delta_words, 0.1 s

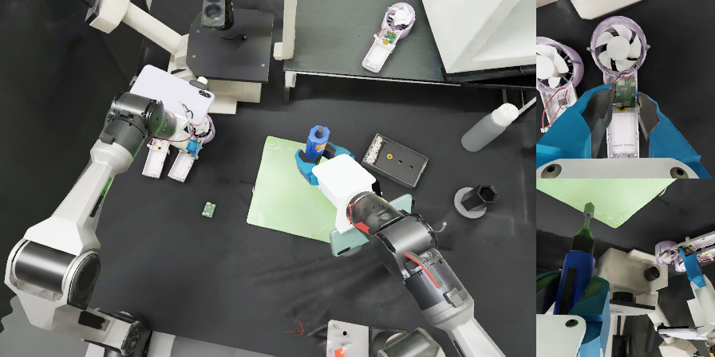R 86 681 289, -32 70 64, -88 2 -47, 31. L -178 838 376, 12 95 27, 92 0 -40, 18. Camera 881, 0 94 33, 100 0 0

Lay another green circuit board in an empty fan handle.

R close 31 L away 7 ccw 1 close 18
